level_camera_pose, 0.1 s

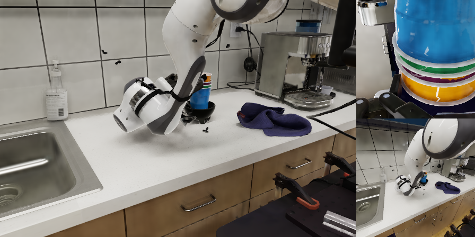R 66 206 1003, 70 -30 65, -68 -1 73, 87. Camera 385, 0 35 94, 100 0 0
R516552501570470565432499573087

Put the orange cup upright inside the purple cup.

R513551497571467562434500576087
